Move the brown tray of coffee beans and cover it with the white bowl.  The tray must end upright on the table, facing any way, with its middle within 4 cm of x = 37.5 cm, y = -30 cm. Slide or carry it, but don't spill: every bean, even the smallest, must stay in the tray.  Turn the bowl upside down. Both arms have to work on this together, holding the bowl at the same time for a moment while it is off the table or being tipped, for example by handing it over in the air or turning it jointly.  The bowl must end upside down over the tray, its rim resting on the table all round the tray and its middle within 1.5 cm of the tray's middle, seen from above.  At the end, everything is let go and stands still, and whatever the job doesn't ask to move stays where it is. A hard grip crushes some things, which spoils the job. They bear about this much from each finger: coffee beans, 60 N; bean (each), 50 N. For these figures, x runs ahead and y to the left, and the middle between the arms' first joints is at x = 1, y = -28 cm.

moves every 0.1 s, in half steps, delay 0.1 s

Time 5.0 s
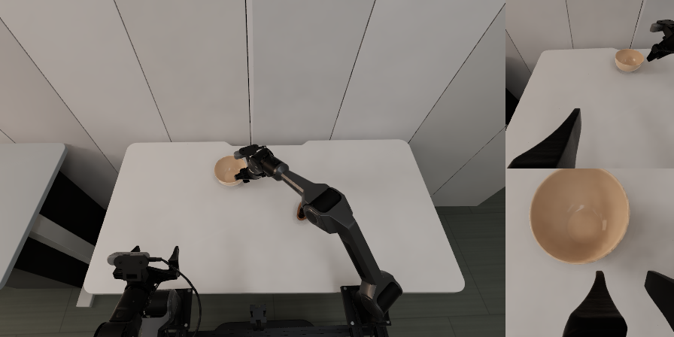C557 R492725387477592531591509541047 L433679302502548588600498499100

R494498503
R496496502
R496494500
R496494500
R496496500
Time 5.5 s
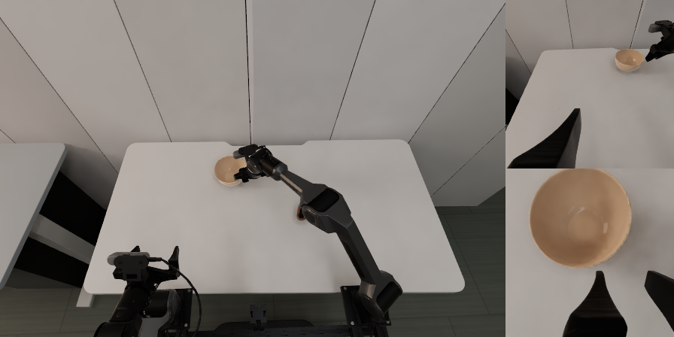C557 R491726388477592531591509541047 L433679302502548588600498499100

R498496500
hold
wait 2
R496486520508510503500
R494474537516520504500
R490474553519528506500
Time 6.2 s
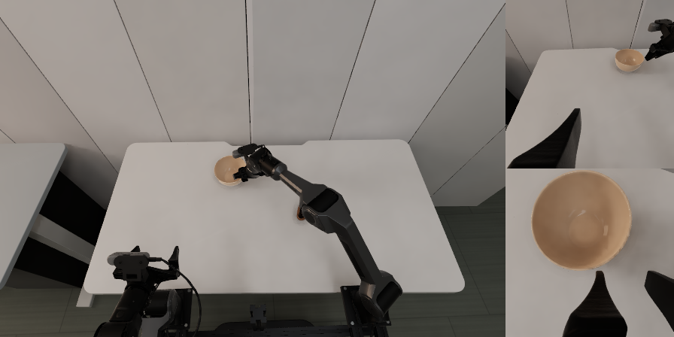C557 R490725389477591534591508540047 L433679302502548588600498499100

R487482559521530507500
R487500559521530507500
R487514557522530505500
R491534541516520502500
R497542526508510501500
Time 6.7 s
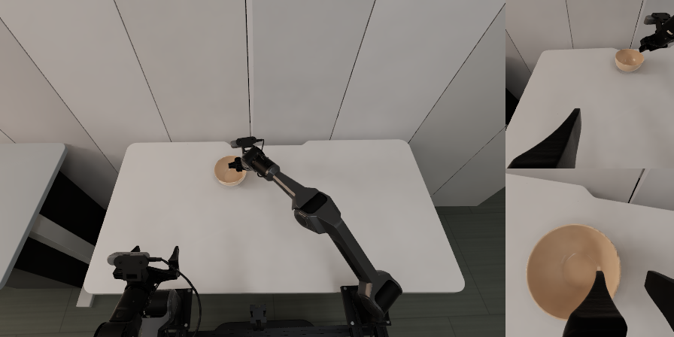C557 R487724401482584552597507523047 L433679302502548588600498499100

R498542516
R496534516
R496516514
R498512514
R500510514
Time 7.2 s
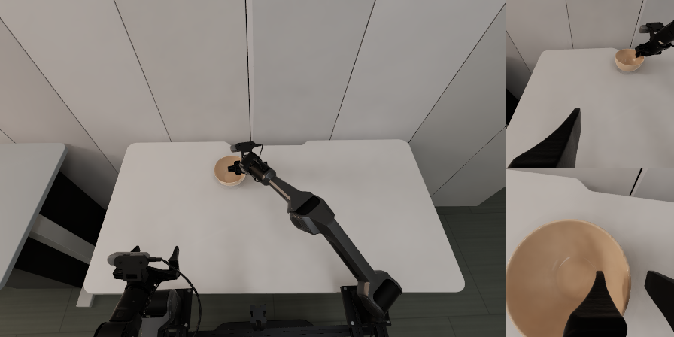C557 R486732402484584553598506520047 L433679302502548588600498499100

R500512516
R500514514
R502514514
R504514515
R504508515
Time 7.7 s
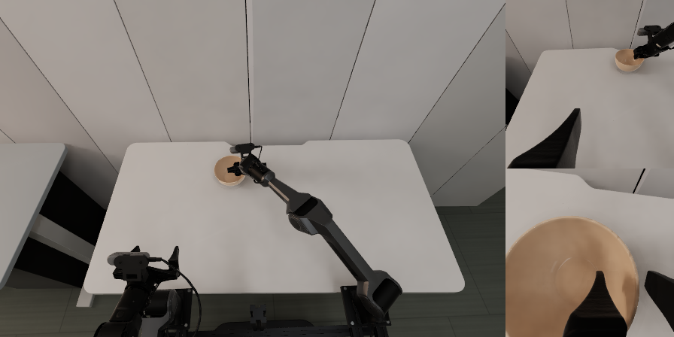C557 R485735403484583553598506520047 L433679302502548588600498499100

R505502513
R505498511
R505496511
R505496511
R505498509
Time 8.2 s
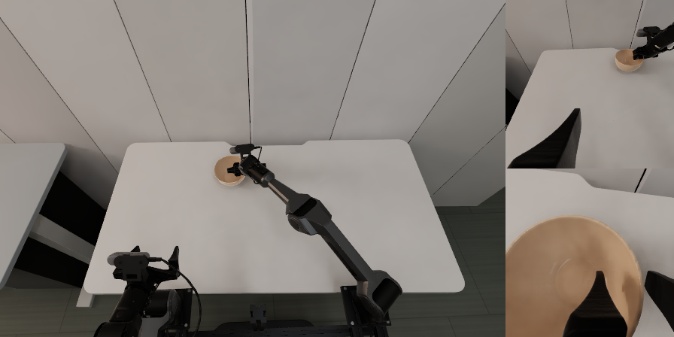C557 R485736404483583553598506521047 L433679302502548588600498499100

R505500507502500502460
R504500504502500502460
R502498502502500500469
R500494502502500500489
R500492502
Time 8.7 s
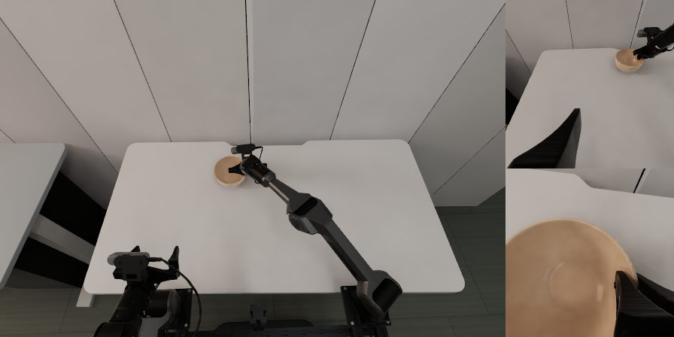C557 R486737404483583554598507521005 L433679302502548588600498499100

R500492502
R500494500
hold
hold
hold
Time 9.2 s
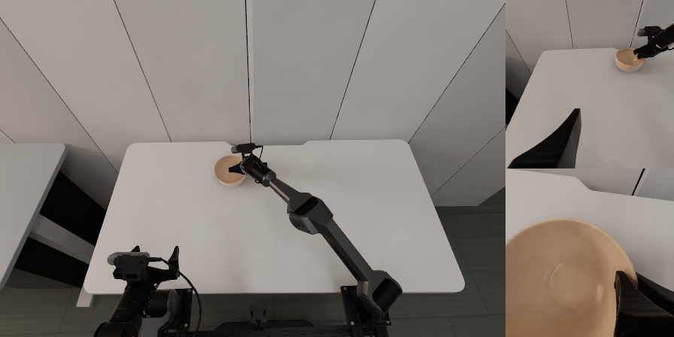C557 R486736405483582554598506521005 L433679302502548588600498499100

hold
R505492507501504510496 L515510524496510496500
R514484516502510520496 L533522546493518493500
R518478520505512527496 L545528566491524489500
R516482520503510523496 L536518553495518491500
R516482516503510523496 L544514550495520491500
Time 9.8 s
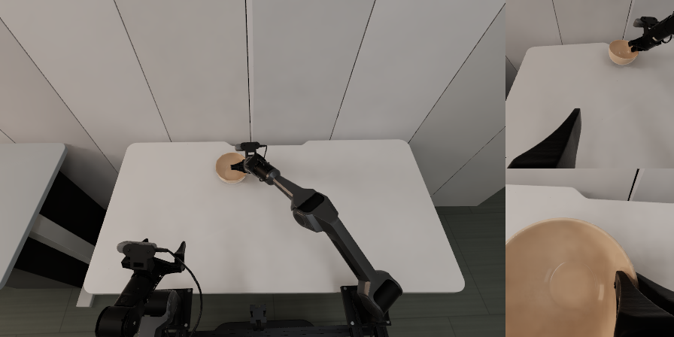C557 R488734407478580557598515517005 L438683308511552585599496490100

R519480512505510525496 L552518551493522491500
R519478508504510531496 L564524556491526491500
R513482508505508525496 L549516542495520493500
R517480508505508523496 L552514538495518495500
R523478509505510525496 L562518540490518497500
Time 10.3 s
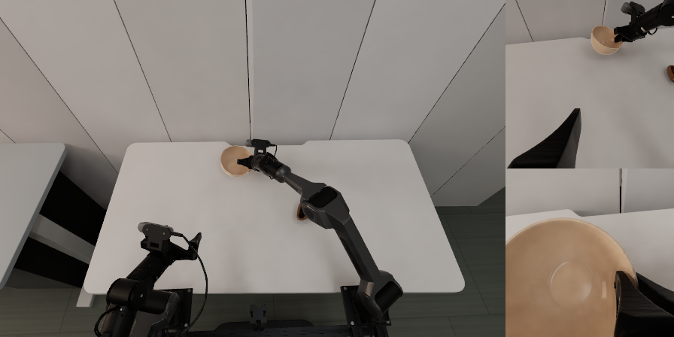C557 R493730409470574561595530511005 L448687317526557578596490475100

R529476509507510529496 L571524545488520497500
R521480509507506523496 L552516536492512497500
R525480509507506523496 L554514535494514499500
R529478508507506525496 L564514536494516499500
R534474506507508529496 L578516539492518499500
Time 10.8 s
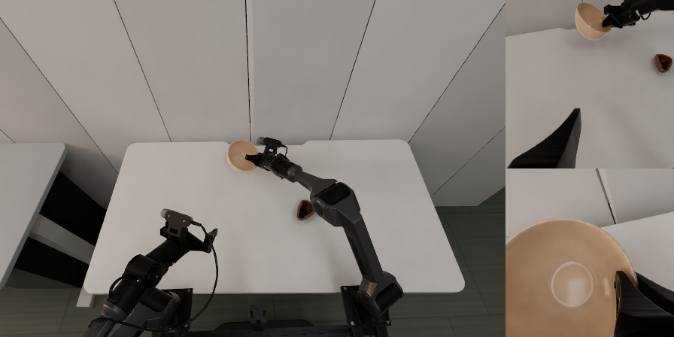C557 R499726410463566566589545506005 L459693323535564568592488464100

R524478505505506523496 L561506531496512498500
R527476507505506525496 L561506531496512500500
R531476508505506527496 L569512532494512501500
R536474506504506531496 L578518537492516503500
R528478505503504523496 L559510531496510502500
